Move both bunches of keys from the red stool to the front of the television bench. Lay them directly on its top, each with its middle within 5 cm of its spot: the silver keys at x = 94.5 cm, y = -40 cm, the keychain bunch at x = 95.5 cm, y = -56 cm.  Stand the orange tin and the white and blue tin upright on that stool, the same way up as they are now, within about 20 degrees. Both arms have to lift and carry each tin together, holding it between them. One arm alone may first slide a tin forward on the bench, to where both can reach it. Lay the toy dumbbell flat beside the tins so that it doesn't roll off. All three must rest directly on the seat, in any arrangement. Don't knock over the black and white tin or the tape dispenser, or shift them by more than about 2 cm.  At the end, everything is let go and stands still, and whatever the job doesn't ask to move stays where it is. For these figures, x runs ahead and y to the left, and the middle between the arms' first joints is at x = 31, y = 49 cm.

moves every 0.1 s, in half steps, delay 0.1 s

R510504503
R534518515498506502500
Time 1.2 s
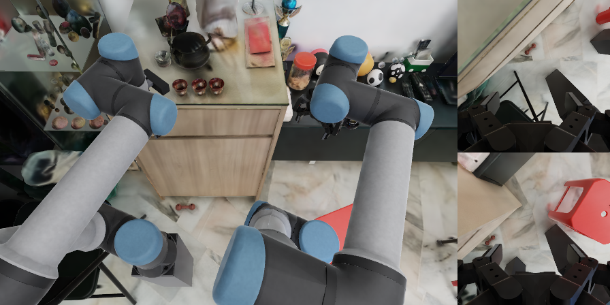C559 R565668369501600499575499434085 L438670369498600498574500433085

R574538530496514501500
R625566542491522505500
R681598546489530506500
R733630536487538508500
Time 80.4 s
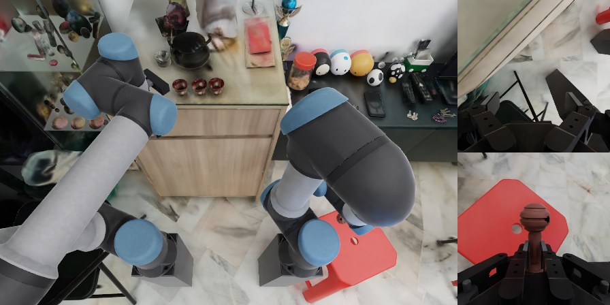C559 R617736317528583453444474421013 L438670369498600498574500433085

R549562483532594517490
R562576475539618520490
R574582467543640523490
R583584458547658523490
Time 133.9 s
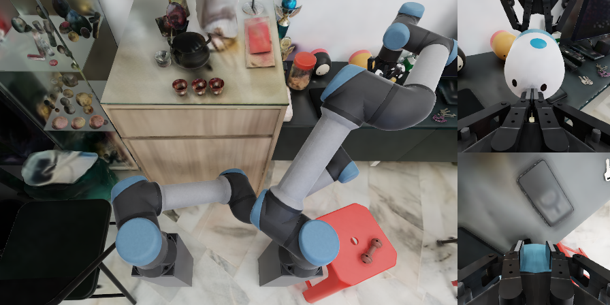C559 R661703460503599485574488434030 L639707434561540568578488438001

R503500444497512506500 L503500466500514502499
R501500443497512506500 L503500466500514502499
R500500447495512503500 L503502468500514502499
R500502447495512505500 L503504470500514502499
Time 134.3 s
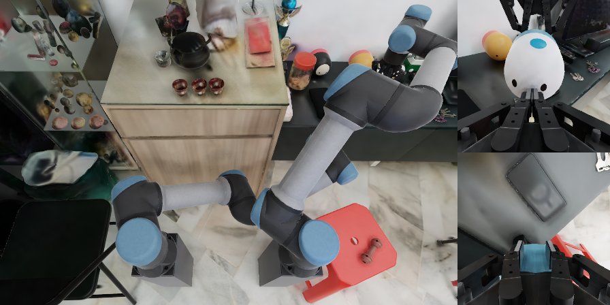C559 R663702454501599485570488430030 L640706430565540565574489434001

R500504447495514505500 L503506470500514502499
R500506445495514505500 L503508468499516504499
R501508443497514506500 L503508468499516504499
R501508443497514506500 L503510468499516504499
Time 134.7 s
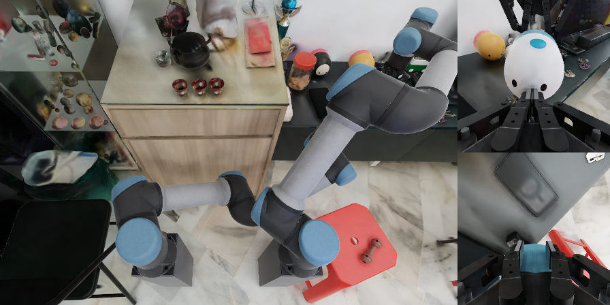C559 R665702449500599485566488426030 L640705426568540561570489429001

R501508443497514506500 L503510466499516504499
R501508443497514506500 L503510466501516504499
R498508449497514506500 L503510470501514504499
R498508449497514506500 L504512472499516504499
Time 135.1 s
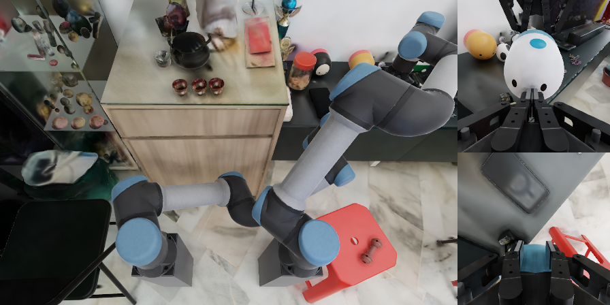C559 R667702442498599485561489422030 L641705422572541556564490424001

R498510449497514506500 L504514472499516504499
R498512447495514505500 L505516470499518504499
R498512447495516507500 L505518470499518504499
R496514445497516508500 L505518470499518504499
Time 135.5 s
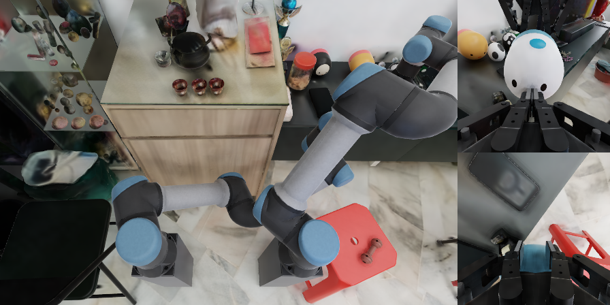C559 R669702438497599485557490418030 L641705419575541551560490420001

R496514445497516508500 L503518470499518504499
R496514445497516508500 L503518470499518504499
R493512456497512506500 L502518476499514504499
R493512456497512506500 L502520476499514504499
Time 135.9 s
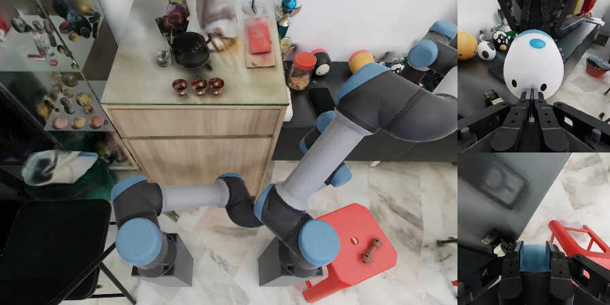C559 R671703431494599485551490414030 L642705414579542545553491416001

R493514456497514506500 L504520476499516504499
R493516452497514506500 L504522474499516506499
R493518450497516508500 L504524472499518506499
R494518448497516508500 L504524472499518506499
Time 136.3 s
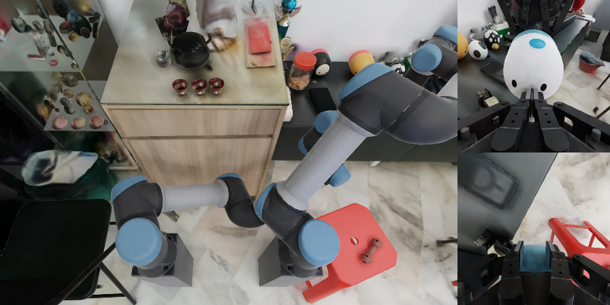C559 R672704427493599486546490411030 L642706411581543540547491412001

R492518448497516508500 L505526470499520506499
R491518450497516508500 L504524472499518506499
R491518450499516508500 L504526472499518506499
R490520450499516508500 L504528472499518506499
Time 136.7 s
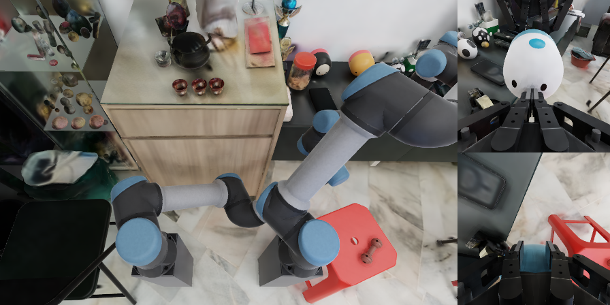C559 R674705421490599486539491409030 L643707408584544533541492409001

R490520450499518508500 L504528472499518506499
R490520450499518508500 L504530472499518506499
R488520450499518508500 L504530472499518506499
R488522450497518508500 L505530470499518506499
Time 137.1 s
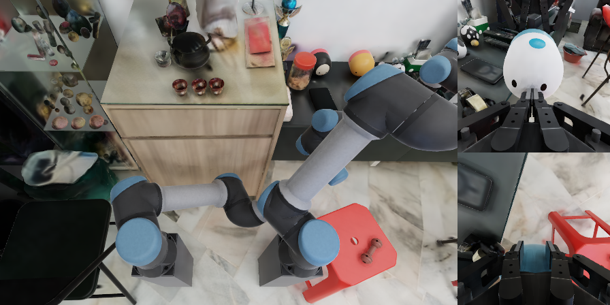C559 R675706417488598487533492406030 L643708405585545528535492407001

R488522450497518508500 L505532470499520506499
R486518459497514506500 L504528476499516504499
R484520459499514506500 L502528476499516504499
R484520459499514506500 L504530476499516504499
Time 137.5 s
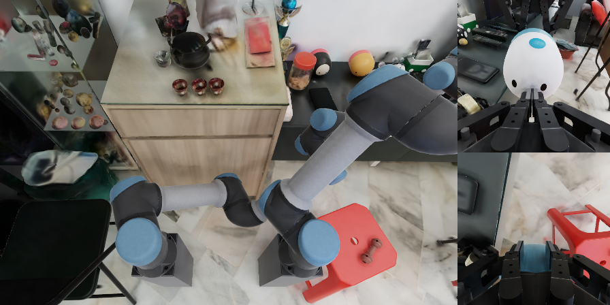C559 R676708411486598488526492404030 L644710402586546522528493404001

R484522457499514508500 L504532474499516506499
R485524453499516508500 L504532472501518506499
R485524453499516508500 L504532472501518506499
R485524451499518508500 L505534470501518506499
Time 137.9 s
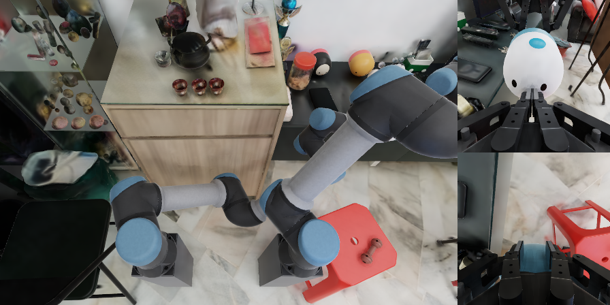C559 R677710406485598490519493402030 L644712399587547515521494402001

R485526451499518508500 L505534470499518506499
R483522463499514508500 L504532476499514506499
R483522463499514508500 L504532476499514506499
R481522463499514508500 L504534476499516504499
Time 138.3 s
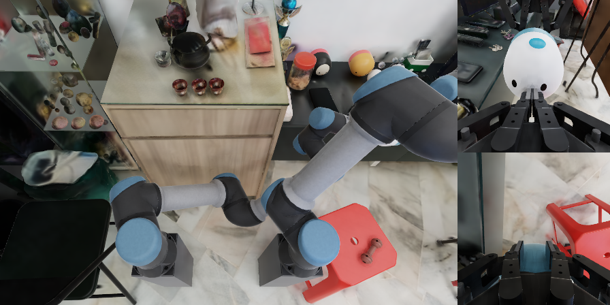C559 R678712400483598491512493401030 L644713396587548510514494401001

R482524461499514508500 L504536474499516504499
R482526457501516508500 L504538472499518504499
R482526457500516510500 L504538472499518506499
R483526455500516510500 L505538470501520506499
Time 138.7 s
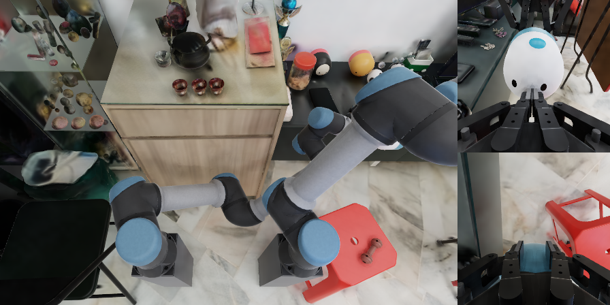C559 R678714396481598492507494400030 L644715394588548505509494401001

R481528455500518510500 L505538470501520506499
R481528455501518508500 L505540470501520504499
R478528456501518508500 L505540470499520504499
R478528456501518508500 L505540470499518504499
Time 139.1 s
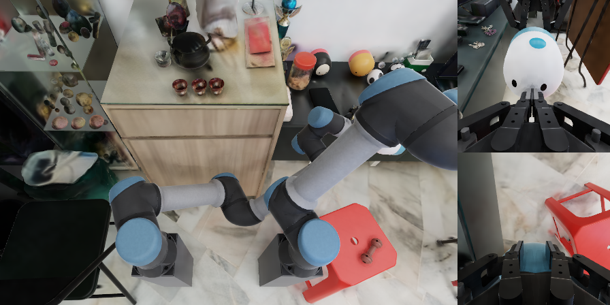C559 R678716391479598495499495400030 L644718391587549498501495400001

R478528456500518510500 L505540470499518504499
R476528456500516510500 L505540468499518504499
R476530456500516510500 L505540468501520504499
R476530456500516510500 L505540468501520504499
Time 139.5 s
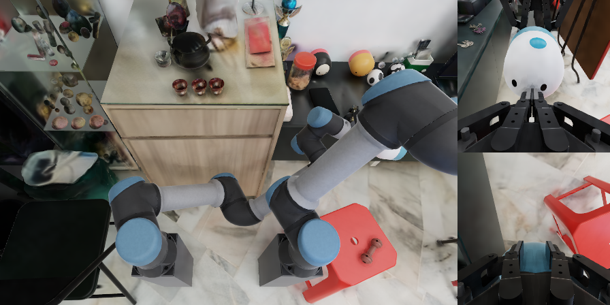C559 R678719385477597498491495401030 L645721388586550492493496400001

R477524468499512508500 L504534474499516504499
R477524468501514508500 L504534472499516504499
R475526468501514508500 L502534472499516504499
R473528465501516508500 L503536470500516502499
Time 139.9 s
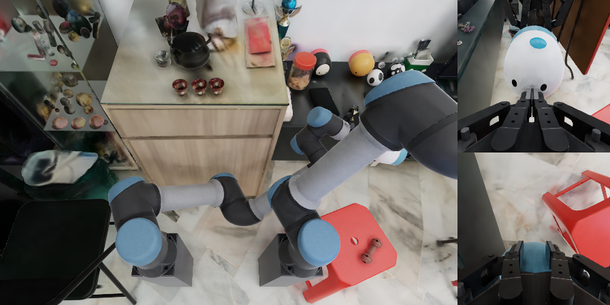C559 R678721380476597499484495401030 L644723386585550486486496401001

R473528464501516508500 L503538468500518502499
R472530461501516508500 L503538466500518502499
R472530459500516510500 L503538466500518502499
R472530459502516510500 L501538466500520502499
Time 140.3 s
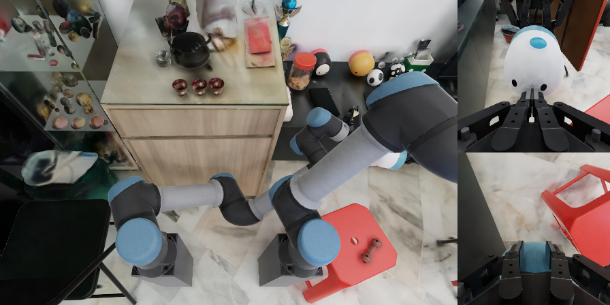C559 R677724375475597502477496403030 L644725383584550481480497402001

R472526469502514510500 L503534470500516502499
R472526469503514509500 L503532470500516502499
R470526469503514509500 L501532470500516502499
R471526467503514509500 L501534468500516502499
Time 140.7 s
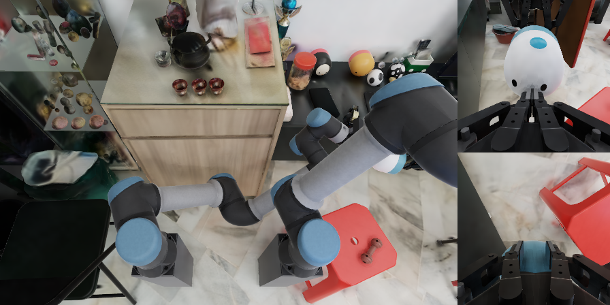C559 R676726371473596504472496404030 L644728381583550476474497403001

R469528465503514509500 L499536465500518502499
R467528463503516509500 L500536464500518502499
R467530463502516510500 L500536464500520502499
R467530463502516510500 L500536462500520502499
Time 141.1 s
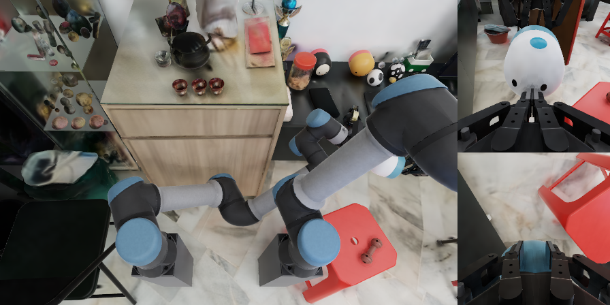C559 R675729366472596507465497406030 L643730378581550470467498406001

R470526471503514509500 L501532466500516502499
R468526471503514509500 L501532466500516502499
R468526471503514509500 L499532465500516502499
R466526469503514509500 L498534463500518502499
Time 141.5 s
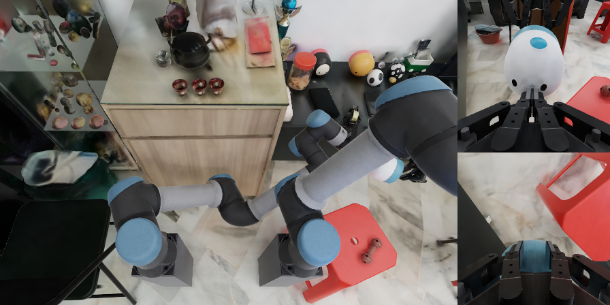C559 R674731361472595510459498409030 L643733376579550466461498408001

R465528466503514509500 L498534461500518502499
R465528466503516509500 L498536461500520502499
R465528466503516509500 L498534459500520500499
R463528466504516511500 L496534459500520500499
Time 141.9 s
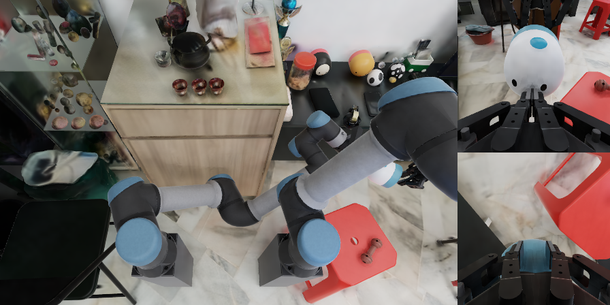C559 R672733357471595513454498411030 L642735373577550461456499410001

R466526470503514509500 L498532463498516500499
R464526470505514509500 L496530461498516502499
R464526470503514509500 L496530461498516502499
R462526470505514509500 L496530461498518502499
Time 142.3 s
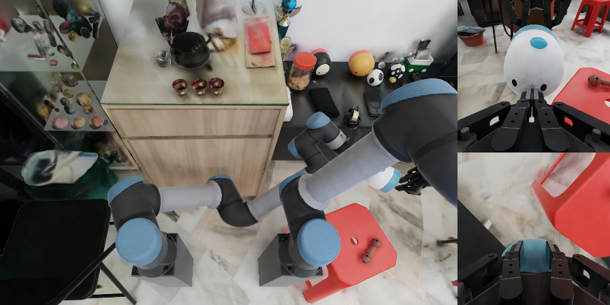C559 R670736352471594516447498415030 L641738370574550456450499414001

R462526468505516509500 L494530459498518502499
R460526468505516509500 L495530457498520502499
R460528468505516509500 L495532457498520502499
R460528468503516509500 L495532457498520502499
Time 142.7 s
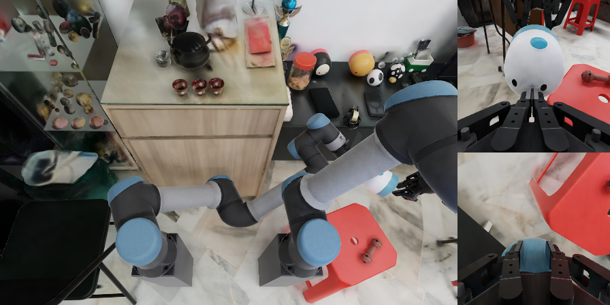C559 R668738348470594519443498418030 L640740368572550452445499417001

R464524472503514509500 L496528459498518502499
R464524472503514509500 L495528457498518500499
R462522472503514509500 L495528457498516500499
R462524470505514509500 L493528454500518500499
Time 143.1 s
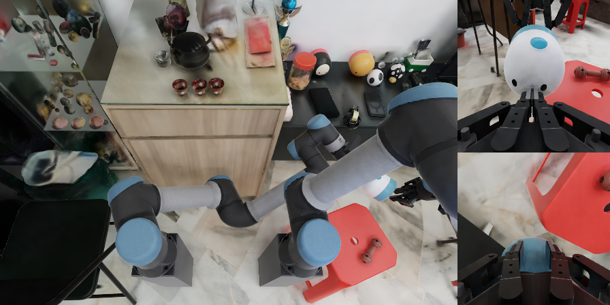C559 R665741343470593522437498422030 L639743365568550446439499421001

R460524470505514509500 L491526454500518500499
R458524469505514509500 L491526454500518502499
R458524469505514507500 L491524452498518502499
R458524469505514507500 L489524452498518502499
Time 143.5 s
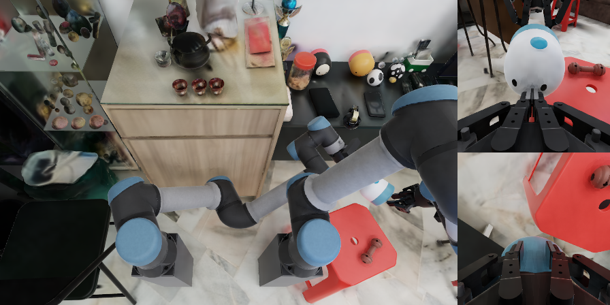C559 R662743338470592525432498426030 L637745362565550443434499425001

R462522474505514507500 L491522454498518500499
R462520474505514507500 L491520454498518500499
R460520474505514507500 L491520454498518500499
R460520472505514507500 L489518454498518500499
